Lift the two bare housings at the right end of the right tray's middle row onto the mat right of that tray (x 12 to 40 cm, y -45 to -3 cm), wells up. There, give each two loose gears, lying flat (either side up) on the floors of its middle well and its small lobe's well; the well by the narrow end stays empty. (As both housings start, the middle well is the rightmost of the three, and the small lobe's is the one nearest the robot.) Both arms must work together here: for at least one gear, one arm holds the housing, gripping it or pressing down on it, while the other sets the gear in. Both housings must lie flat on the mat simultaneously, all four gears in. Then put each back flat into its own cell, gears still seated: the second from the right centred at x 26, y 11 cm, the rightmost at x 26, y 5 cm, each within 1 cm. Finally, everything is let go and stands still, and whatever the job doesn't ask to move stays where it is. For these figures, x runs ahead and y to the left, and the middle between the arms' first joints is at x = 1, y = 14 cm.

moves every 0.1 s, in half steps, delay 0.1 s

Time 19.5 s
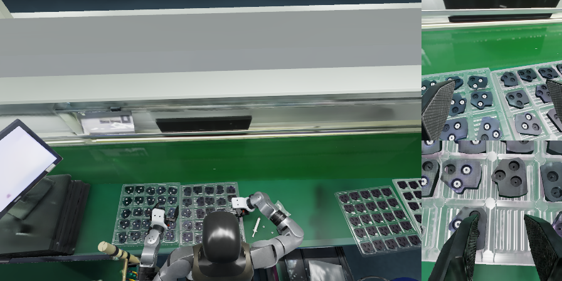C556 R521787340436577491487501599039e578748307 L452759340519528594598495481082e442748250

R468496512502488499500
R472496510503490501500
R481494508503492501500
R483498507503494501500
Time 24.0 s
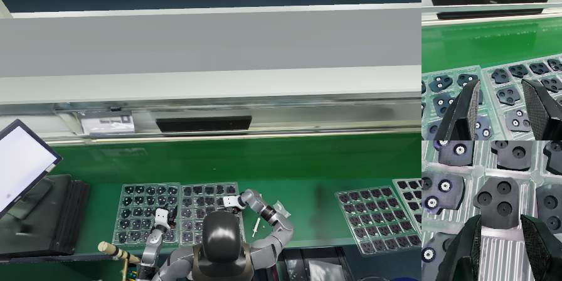C556 R516790342438578488482501598033e573750311 L460761340528531591596496472020e440747252

R534462500500520504490 L586526496492532511480
R530476500500518504490 L563522494495522507500e476490528
R535480502503522505490 L563522494493524508500e476488535
R549484503505530504490 L571520497495526507500
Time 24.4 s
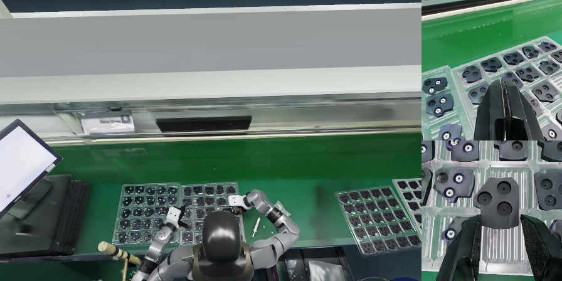C556 R521787341437578492491503600033e577748308 L471765339540536585591500458000e437747257

R545486504505526504490 L559518496494522505500
R542480507507526505490 L562524492492522506500
R552482509507530505490 L571526492491526509500
R547484507505526504490 L562522492493524508500e489504556
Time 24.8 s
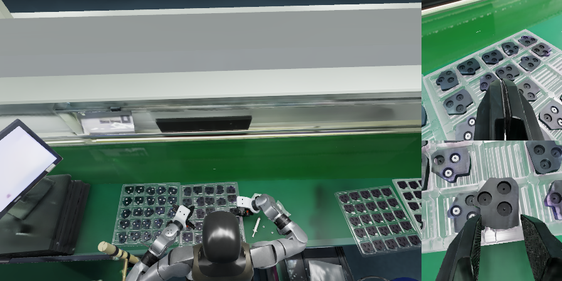C556 R531787340437578503509504600033e582746300 L482767340550539578584501446000e434748265

R546480510507526505490 L561528488490524507500e492506558
R554482508506530503490 L570530490490526507500
R547484507506524503490 L560524493492522506500
R547480512509526504490e507496462 L560532489489522508500
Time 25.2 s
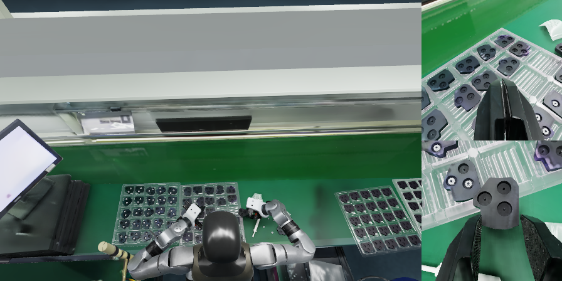C556 R543787339439578515529504596033e587744290 L495770340560543567573504432000e434751279

R557482509508530503490e506498456 L566534488488526511500
R552486509505526502490 L557524493491522509500
R555482514507526501490 L555532489489524510500
R562486510505532502490 L563532492489526510500
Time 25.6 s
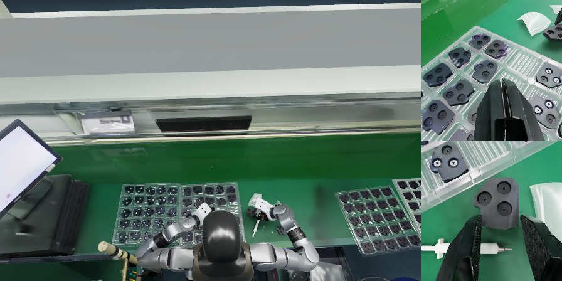C556 R552787339442577525544503590033e588743283 L505774339566549557563503423000e438756289

R552488504505528502490 L556522495495522507500
R546486510508526503490 L554528492492524511500
R548488509507528501490 L563528494495526512500e542504562
R540490508505524502490 L554518499497522511500
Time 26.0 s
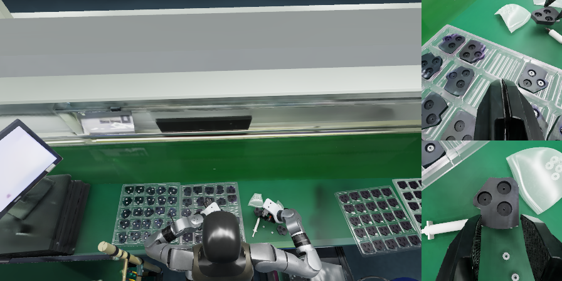C556 R561787338448577536559503581033e588742278 L517777338573553543550501414000e444759299

R531498508505516502490 L553526497495522512500
R524506508504510503490 L559524496494524510500
R520508503503506501490 L555518498497522508500
R513512502 L542518503497518508500
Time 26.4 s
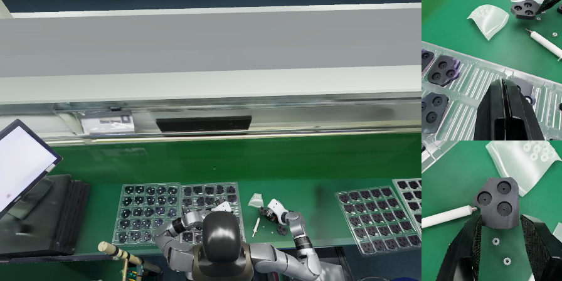C556 R565788339450576541565503576033e587743276 L526780337575558532539500408000e451759307

R507516501 L538514503499516507500
R505516502 L536510504500516504500
R504512503 L530506505502512504500
R504510503 L525502505502510504500
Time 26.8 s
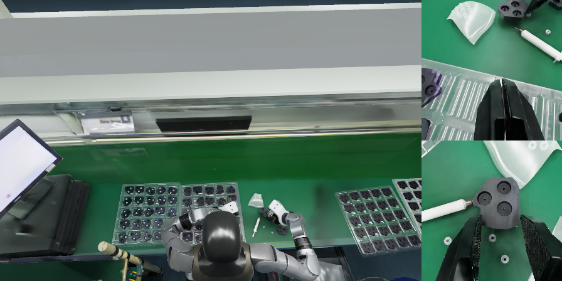C556 R566791339450576541566503575033e587744276 L532784337575562523531498405000e457759312

R501510502 L523498506504508503500
R501510502 L519496506504508503500
R502510504 L517496507503506501500
R502510504 L517494507504506500500
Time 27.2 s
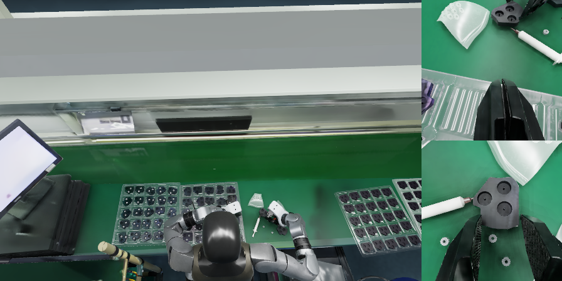C556 R566793339450576541566503575033e586746276 L536786337575563519526497404000e460758314

R502510504 L516494505504506500500
R501510502 L516492505504508500500
R501506502 L513490507504506500500
L508490507504504500500
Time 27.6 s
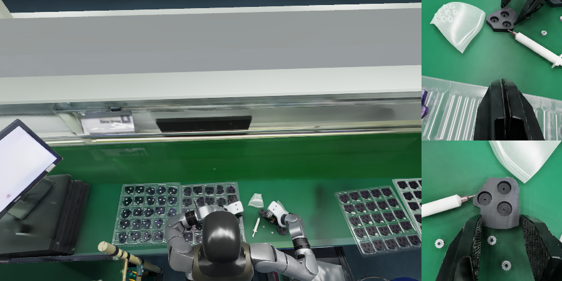C556 R566795339450576541566503576033e586746276 L537786336575564516524497403000e462758315

L505488506506502499500
L505488506506502499500
L505488506506502499500
L505488506506502499500
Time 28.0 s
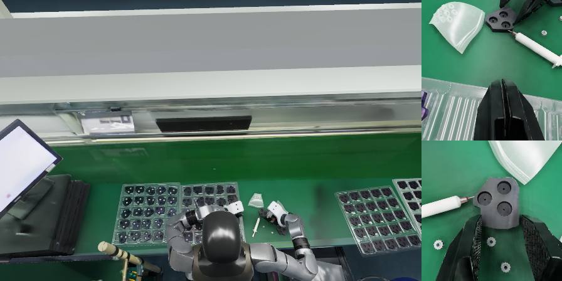C556 R566795340450576541565502576033e586747276 L538786337575564516523497403000e462757315

L505490504
L504494503
L503496501
hold
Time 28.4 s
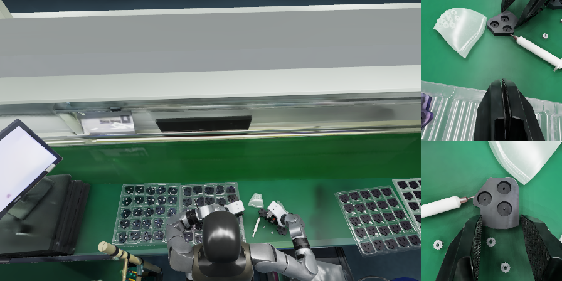C556 R566795340449576541565502576033e586747276 L538785337575564517523499403000e462757316

hold
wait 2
R502500499500502500514
R502500499500502500510
R502500499500500500506
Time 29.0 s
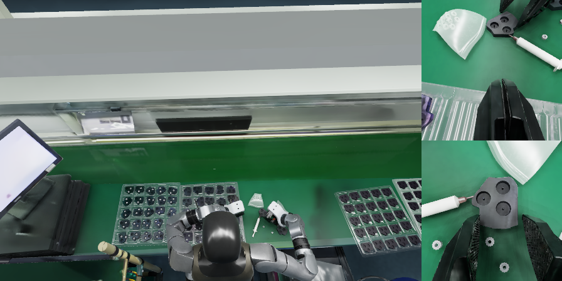C556 R566795340450576542566501575039e586747276 L538785337575563517523499403000e462757316

hold
hold
hold
R499490498
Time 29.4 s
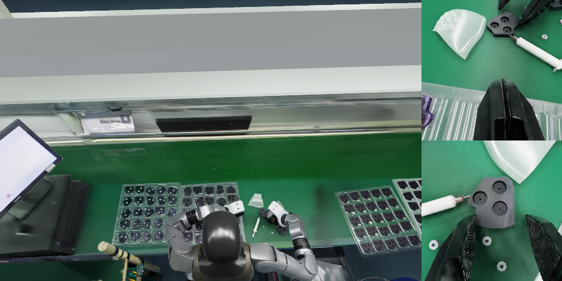C556 R567795340451576543566501575042e586746276 L538785337575563517523499403000e462757316

R500480500
R499468498
R496458502505500502500
R498464496505508502500
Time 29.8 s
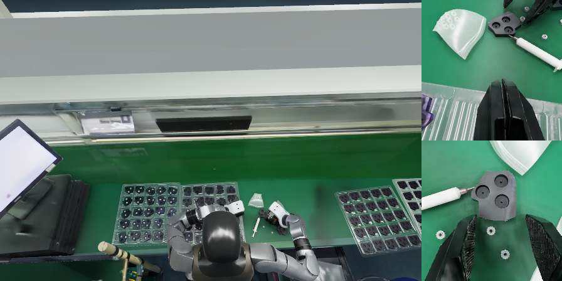C556 R568793338452578541567502574042e586745275 L538785337575563517523499403000e462757316

R501476493505512502500
R502482495507514501500
R501486502508510503500
R497490506508504503473
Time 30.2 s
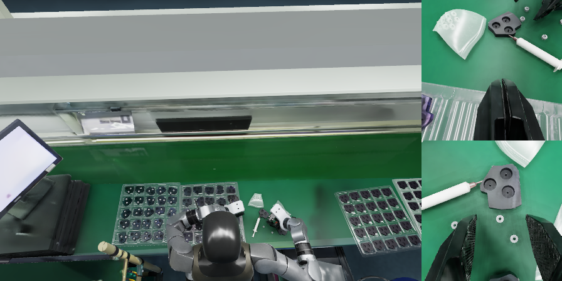C556 R568791334455578543572503569042e586743271 L538785337575563517523499403000e462757316

R497496508505500502473
R497500506505500502485
R497504504
R497506504
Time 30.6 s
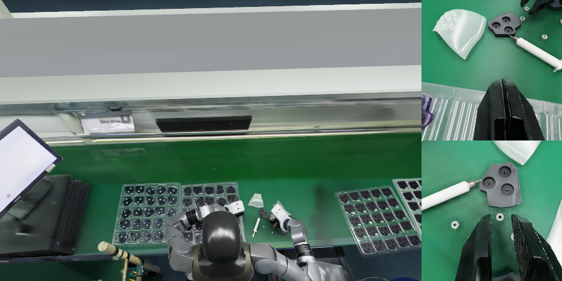C556 R569792334455577545573503568016e586744270 L538785337575563517523499403000e462757316

R497504504
R497498506
R495496507
R497494506
